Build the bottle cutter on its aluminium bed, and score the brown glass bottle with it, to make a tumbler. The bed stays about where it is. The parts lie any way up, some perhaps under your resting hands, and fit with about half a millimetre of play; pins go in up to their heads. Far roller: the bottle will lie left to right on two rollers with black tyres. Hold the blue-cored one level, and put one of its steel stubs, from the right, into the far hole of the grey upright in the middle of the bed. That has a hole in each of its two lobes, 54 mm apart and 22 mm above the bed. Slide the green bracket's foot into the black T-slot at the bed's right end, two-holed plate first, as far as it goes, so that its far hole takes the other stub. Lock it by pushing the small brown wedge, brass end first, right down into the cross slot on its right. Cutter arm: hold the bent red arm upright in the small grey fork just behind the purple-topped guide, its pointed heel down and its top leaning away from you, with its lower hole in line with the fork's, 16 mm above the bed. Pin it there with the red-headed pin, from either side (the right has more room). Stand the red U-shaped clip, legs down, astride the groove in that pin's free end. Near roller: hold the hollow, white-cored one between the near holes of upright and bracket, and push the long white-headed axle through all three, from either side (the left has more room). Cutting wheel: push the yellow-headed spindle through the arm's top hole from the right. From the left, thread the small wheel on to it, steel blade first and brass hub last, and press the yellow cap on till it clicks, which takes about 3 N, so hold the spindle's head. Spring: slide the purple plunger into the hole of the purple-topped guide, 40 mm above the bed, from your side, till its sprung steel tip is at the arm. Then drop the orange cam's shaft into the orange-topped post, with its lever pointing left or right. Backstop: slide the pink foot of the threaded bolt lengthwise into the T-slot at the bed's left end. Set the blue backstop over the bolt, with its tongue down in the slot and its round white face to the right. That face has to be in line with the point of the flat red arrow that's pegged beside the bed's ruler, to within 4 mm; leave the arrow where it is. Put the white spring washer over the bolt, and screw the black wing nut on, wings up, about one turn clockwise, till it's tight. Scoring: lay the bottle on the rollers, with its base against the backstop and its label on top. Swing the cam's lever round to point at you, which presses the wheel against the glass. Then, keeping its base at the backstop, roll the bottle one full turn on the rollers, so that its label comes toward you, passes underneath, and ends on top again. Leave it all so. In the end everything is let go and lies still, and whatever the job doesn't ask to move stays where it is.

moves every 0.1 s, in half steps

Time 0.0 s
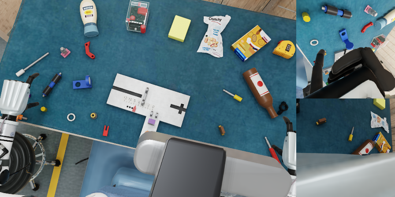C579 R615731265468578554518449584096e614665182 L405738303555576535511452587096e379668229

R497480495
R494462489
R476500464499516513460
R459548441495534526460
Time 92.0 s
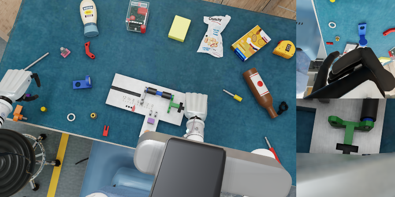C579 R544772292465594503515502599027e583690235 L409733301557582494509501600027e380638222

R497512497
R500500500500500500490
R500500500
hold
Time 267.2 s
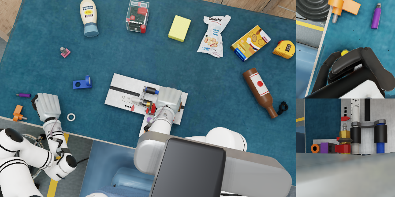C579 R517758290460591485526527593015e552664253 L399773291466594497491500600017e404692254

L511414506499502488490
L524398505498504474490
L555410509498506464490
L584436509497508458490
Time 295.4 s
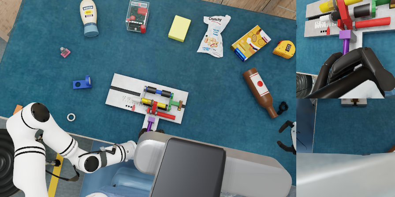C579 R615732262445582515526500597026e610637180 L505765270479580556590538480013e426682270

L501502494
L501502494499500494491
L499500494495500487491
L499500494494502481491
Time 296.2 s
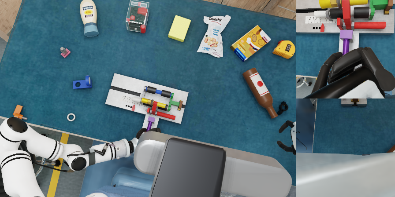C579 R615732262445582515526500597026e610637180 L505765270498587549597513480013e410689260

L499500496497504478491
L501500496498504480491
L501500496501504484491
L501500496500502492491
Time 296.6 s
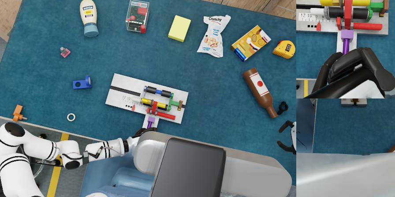C579 R615732262445582515526500597026e610637180 L505765270510588547598500479013e408691257

L501500496
L501500496
L501500496
L501500496
L501500496
L501500496
L501500496
L501500496
hold
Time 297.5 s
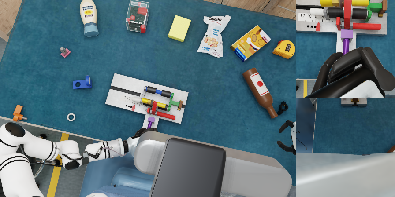C579 R615732262445582515526500597026e610637180 L505765270511588547598499479013e408691257

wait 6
L500502502
L501502506
L502502510
L504500509
L504498511
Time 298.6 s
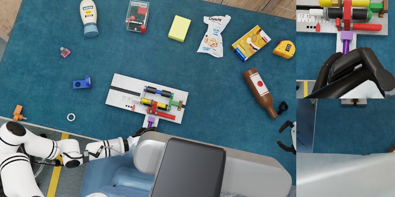C579 R615732262445582515526500597026e610637180 L505765271511588546598500478013e409691258

L504498511
L503498512
L503500512
L503500514
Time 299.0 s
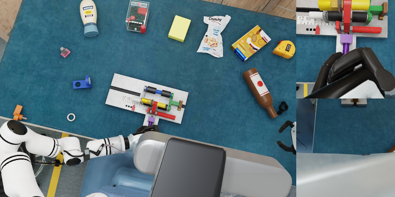C579 R615732262445582515526500597027e610637180 L506765273511588546598500479013e410691259

L505498513
L503498512
L503500512
L503500512
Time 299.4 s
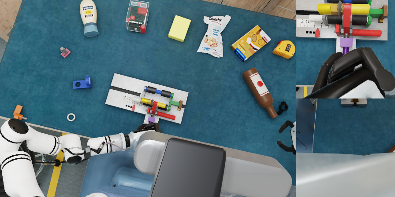C579 R615732262445582515526500597027e610637180 L506765275511588546598500478013e410690260

L504498511
L502498508
L501498504
hold
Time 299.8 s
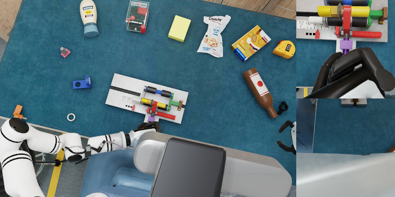C579 R615732262445582515526500597027e610637180 L507765276510588546598500478013e411690260

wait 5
L500500502500500500519
L500500502500500500519
L500500502500500500513
L500502500500500500505
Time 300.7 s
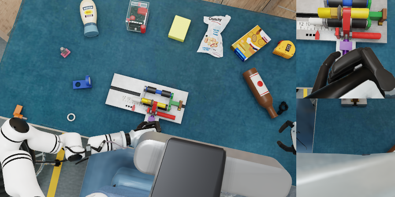C579 R615732262445582515526500597027e610637180 L507765276511588547598500478022e411690261

hold
hold
L499502496
L499502496
L499502496
L499502496
L499502496
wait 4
L494476493
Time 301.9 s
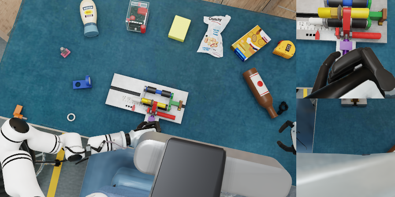C579 R615732262445582515526500597027e610637180 L506764276511588547598500478022e410689260

L491450488
L451452498495490497540
L408472508489482496540
L384492515487476497540
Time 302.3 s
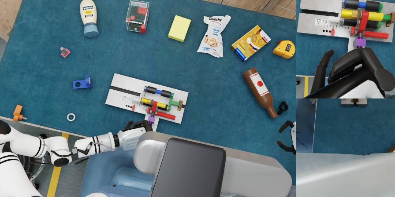C579 R615732262445582515526500597027e610637180 L494757275509590543599497487061e401682257

L386494514487472497528
L386498514483468496518
L386498514480464494507
L387498516480462494500
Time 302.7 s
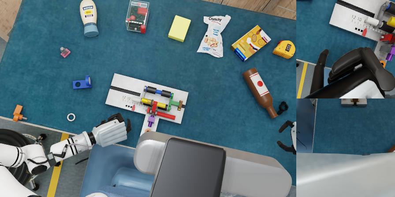C579 R615732262445582515526500597027e610637180 L472757278504595531599493511081e391675250

L386500514478460494500
L386498514478456494500
L386498514476454493500
L386498514474454493500
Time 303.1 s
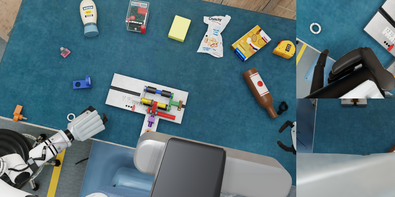C579 R615732262445582515526500597027e610637180 L449757280502599514590492542081e384667243

L385500517476454495500
L384500515476454493500
L384498515474454493500
L381498517477454497500
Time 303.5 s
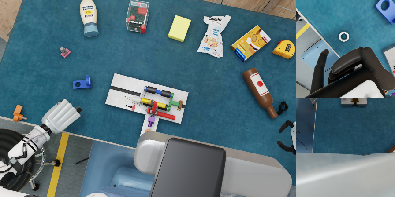C579 R615732262445582515526500597027e610637180 L426757283506600496571498571081e382658239

L383498515476456495500
L382500513476458495500
L381500516477460499500
L385498517479462498500
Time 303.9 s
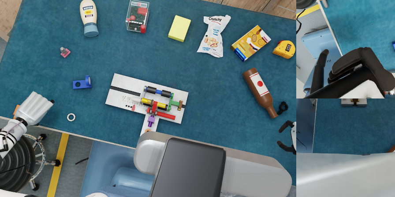C579 R615732262445582515526500597027e610637180 L403757285515597481546510588081e382649238

L383498517481464498500
L383500517481468498500
L383502517484472499500
L403520515488480501500
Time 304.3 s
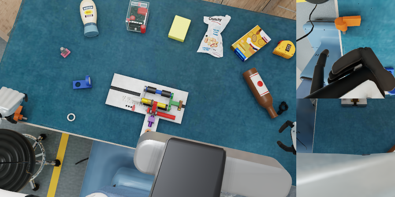C579 R615732262445582515526500597027e610637180 L381758288525593474524520595081e383646239

L421536511488484501500
L462548504492492502500
L485548505
L502530502
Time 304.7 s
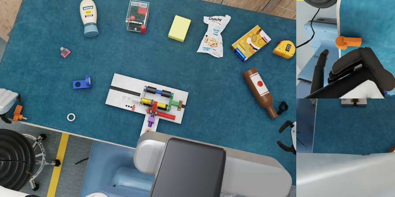C579 R615732262445582515526500597027e610637180 L373767288526592471519525595081e383654241

L498508502
L499498504
L499498504
L501498504
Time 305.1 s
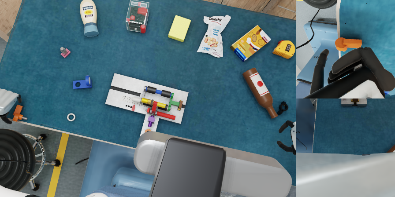C579 R615732262445582515526500597027e610637180 L373768288525592471519525595081e383655241

L501498504
L501498504
L501498504
L501498504
L501498504
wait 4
L500506500
L500512500
L502514498
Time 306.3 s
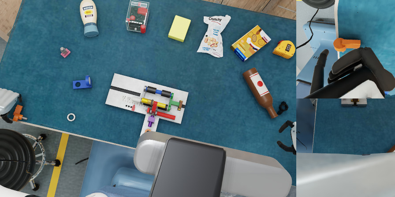C579 R615732262445582515526500597027e610637180 L373769289525592471519525595081e383656241

L500514498
L498514498
L498514498
L500514498
